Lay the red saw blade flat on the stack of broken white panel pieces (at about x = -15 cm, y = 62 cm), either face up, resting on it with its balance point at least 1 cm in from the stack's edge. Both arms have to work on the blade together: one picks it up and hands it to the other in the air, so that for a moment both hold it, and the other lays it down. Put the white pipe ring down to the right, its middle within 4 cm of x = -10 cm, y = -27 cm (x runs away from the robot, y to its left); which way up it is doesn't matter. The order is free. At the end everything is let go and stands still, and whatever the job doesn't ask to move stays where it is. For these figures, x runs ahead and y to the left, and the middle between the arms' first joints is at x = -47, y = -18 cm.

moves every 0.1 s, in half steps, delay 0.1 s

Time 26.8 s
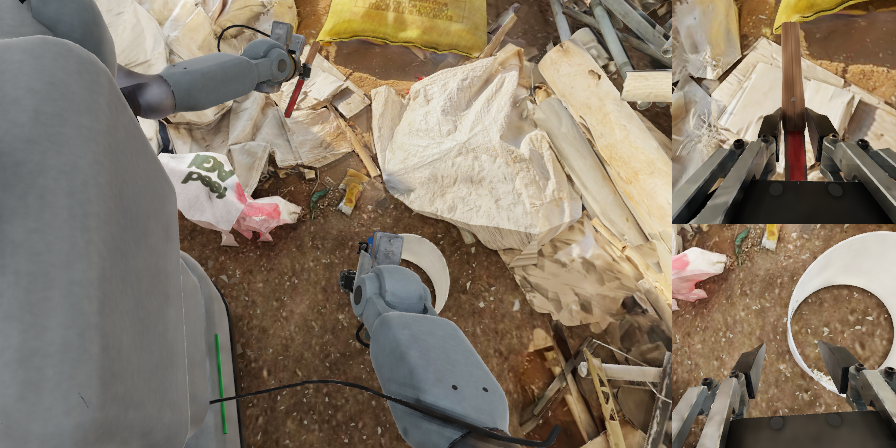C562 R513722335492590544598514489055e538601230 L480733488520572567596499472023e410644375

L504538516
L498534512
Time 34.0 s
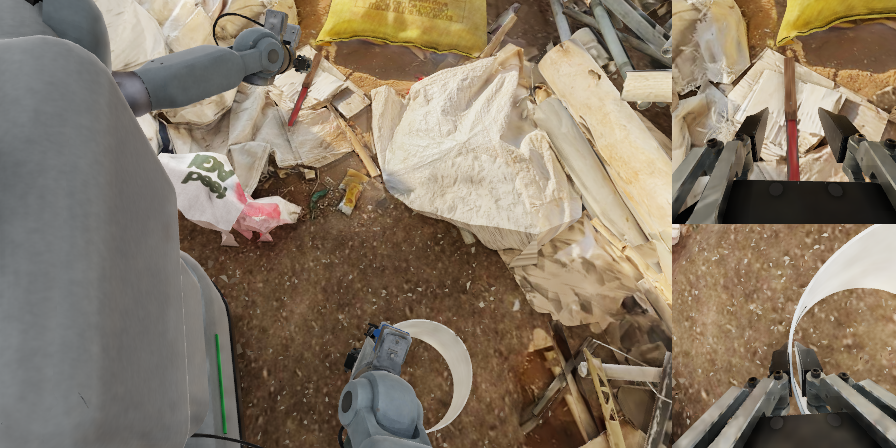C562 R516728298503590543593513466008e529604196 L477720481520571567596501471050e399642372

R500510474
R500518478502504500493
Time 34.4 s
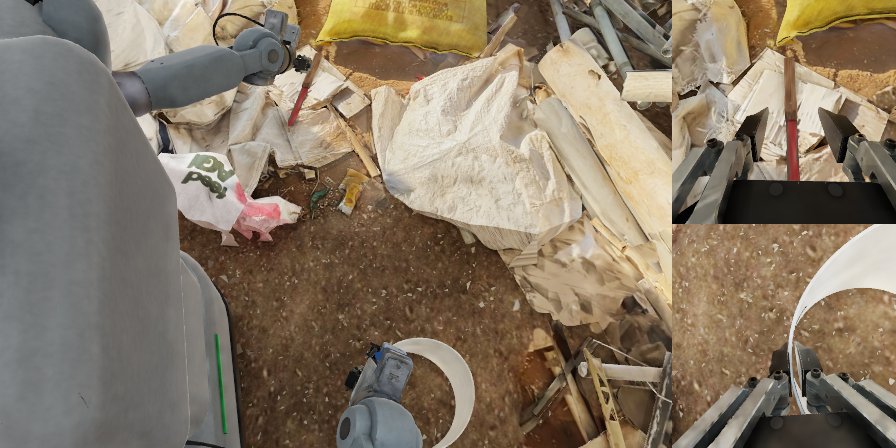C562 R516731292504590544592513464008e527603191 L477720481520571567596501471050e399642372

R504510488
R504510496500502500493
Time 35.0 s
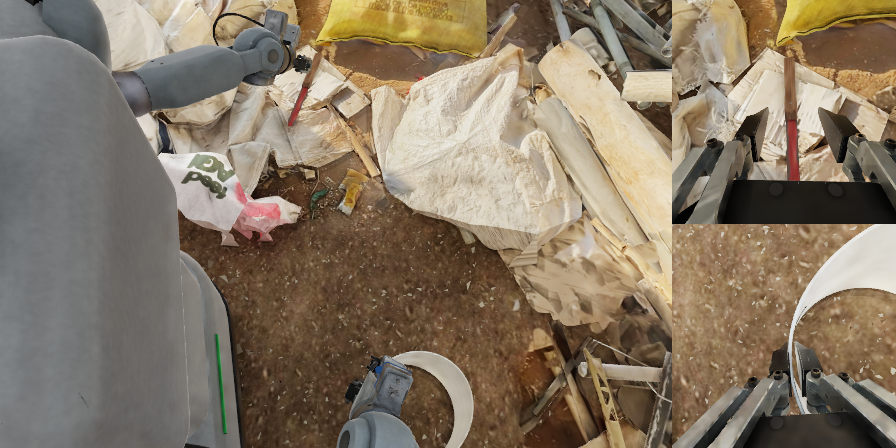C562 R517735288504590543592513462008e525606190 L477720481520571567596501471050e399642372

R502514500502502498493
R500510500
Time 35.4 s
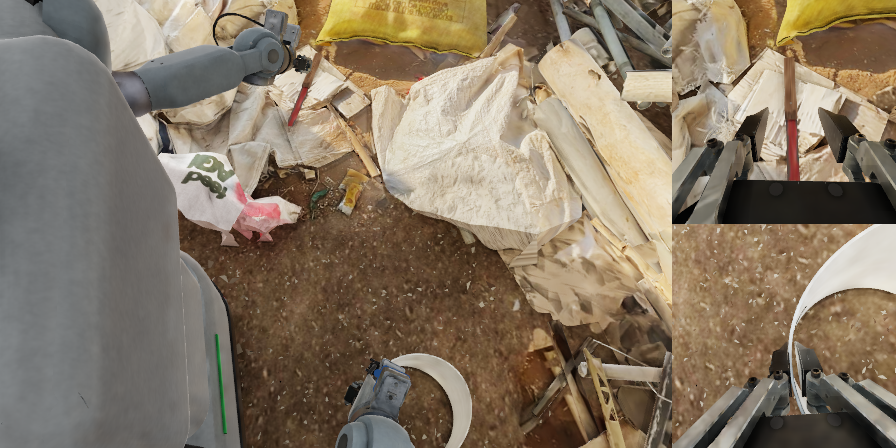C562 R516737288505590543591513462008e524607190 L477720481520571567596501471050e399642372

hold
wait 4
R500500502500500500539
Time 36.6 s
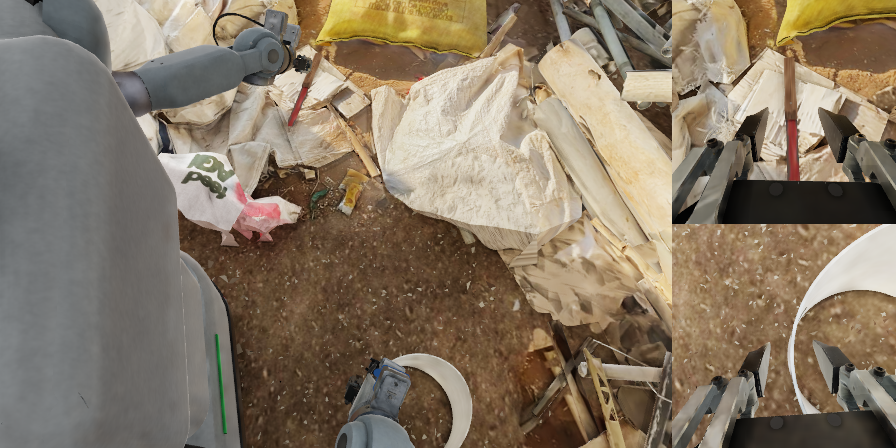C562 R517737288506590544591513462046e524607190 L477720481520571567596501471050e399642372

hold
R498472486
R496444472
R496416460
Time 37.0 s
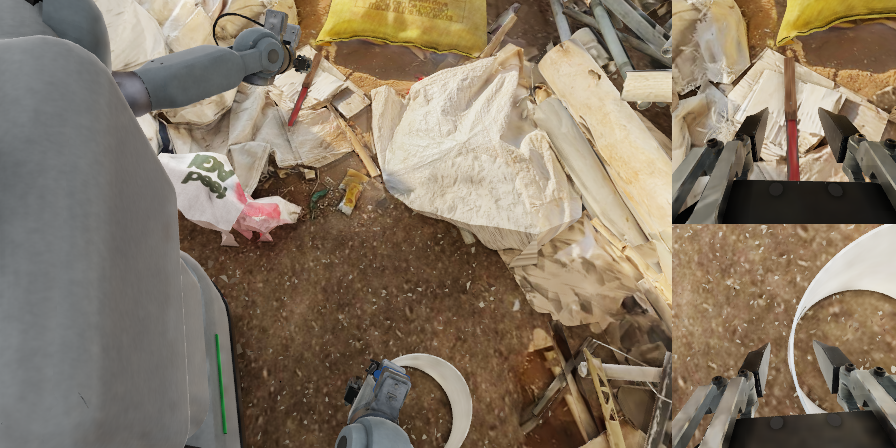C562 R517734286506590544591513461046e524605187 L477720481520571567596501471050e399642372

R491404456
R490412462e467446430
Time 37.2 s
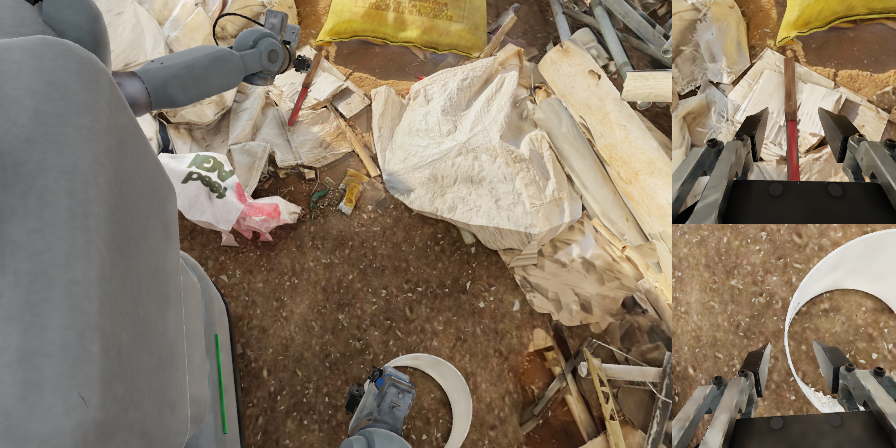C562 R517726282506590543591513461046e522599181 L477720481520571567596501471050e399642372

R488424470e465456440
R490456488
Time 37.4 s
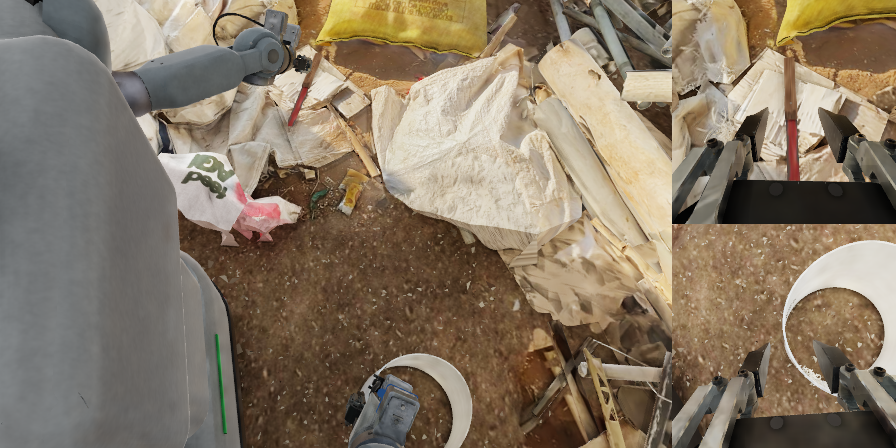C562 R516718277506590543591512461046e519593174 L477720481520571567596501471050e399642372

R496480500
R496496502
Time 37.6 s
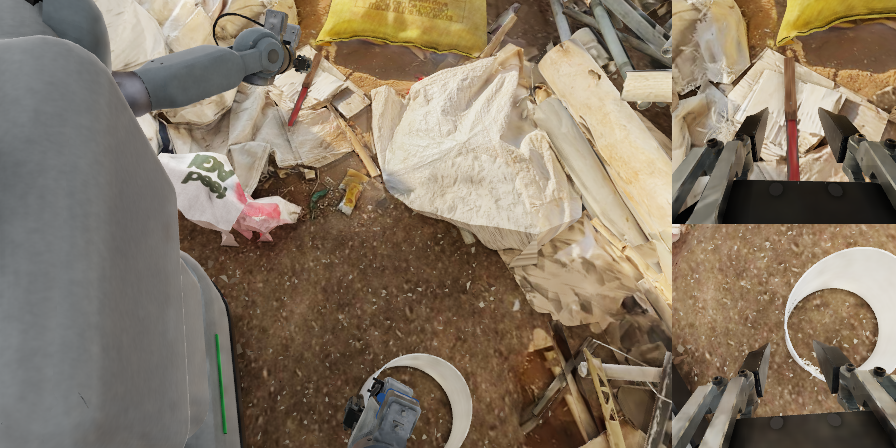C562 R516714277506590544591513461046e517591171 L477720481520571567596501471050e399642372

hold
hold
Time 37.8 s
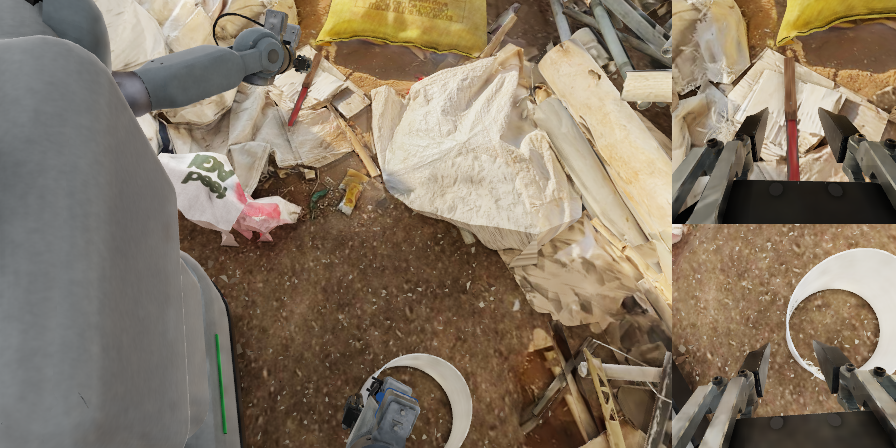C562 R515714277506590544591513462046e517591171 L477720481520571567596501471050e399642372

hold
hold
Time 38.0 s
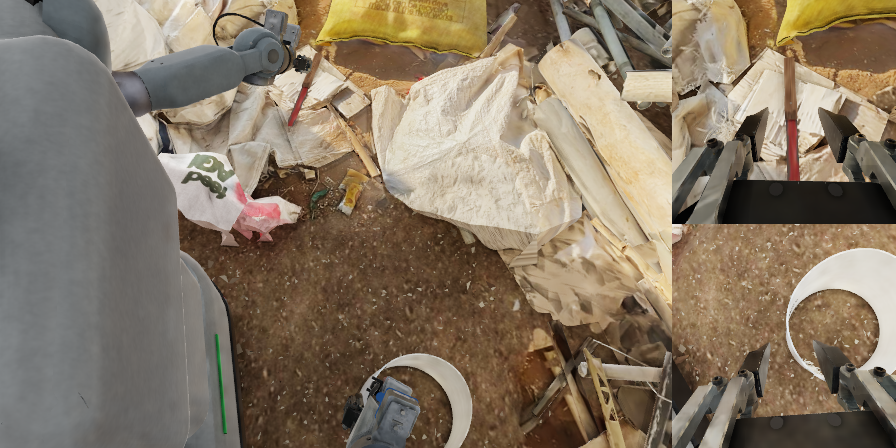C562 R516714277506590544591513462046e517591171 L477720481520571567596501471050e399642372

hold
hold
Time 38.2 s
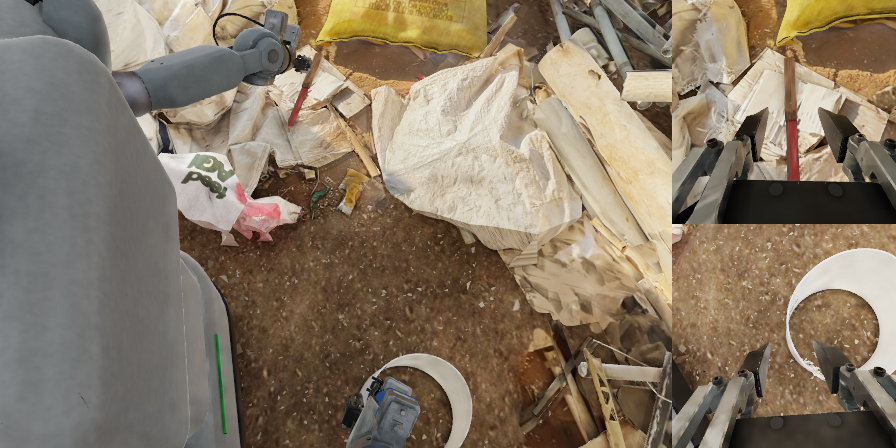C562 R515714277506590544591513462046e517591171 L477720481520571567596501471050e399642372

hold
hold
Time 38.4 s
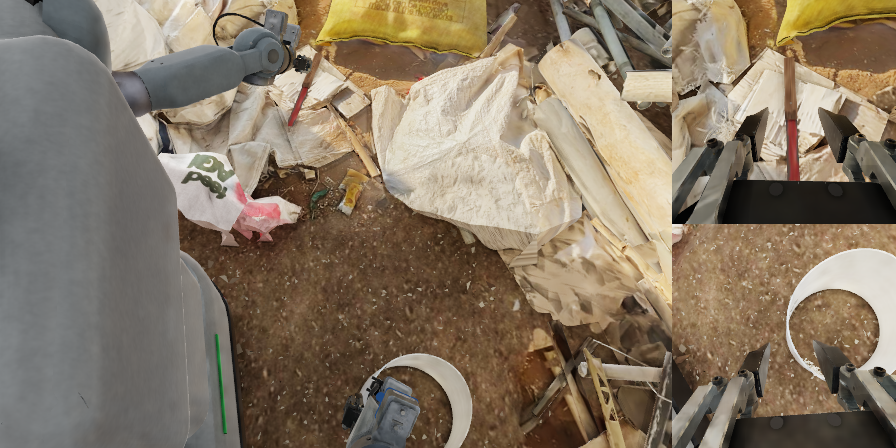C562 R515714277506590544591513462046e517591171 L477720481520571567596501471050e399642372

hold
hold
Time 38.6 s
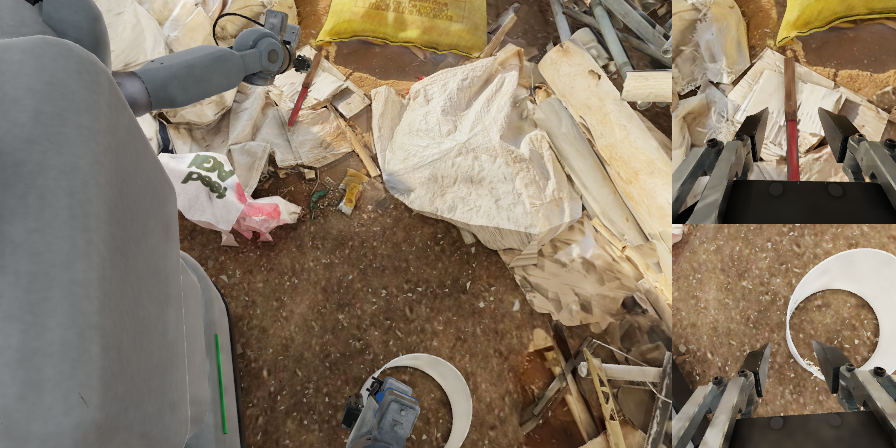C562 R515714277506590544591513462046e517591171 L477720481520571567596501471050e399642372

hold
hold
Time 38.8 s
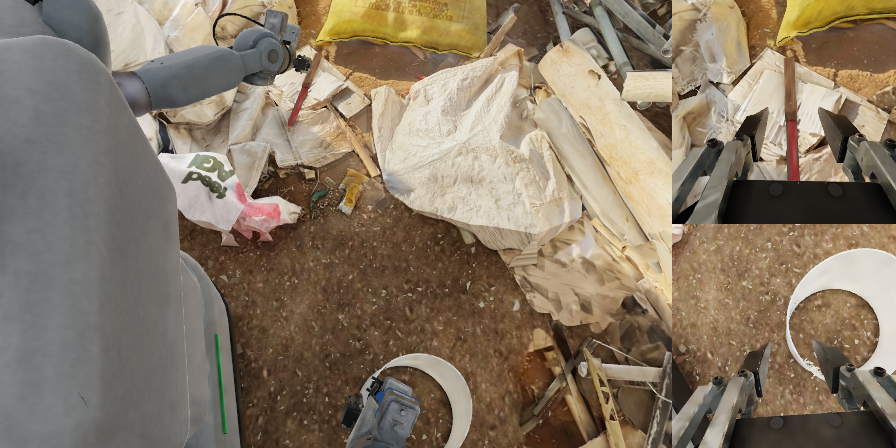C562 R515714277506590544591513462046e517591171 L477720481520571567596501471050e399642372

done
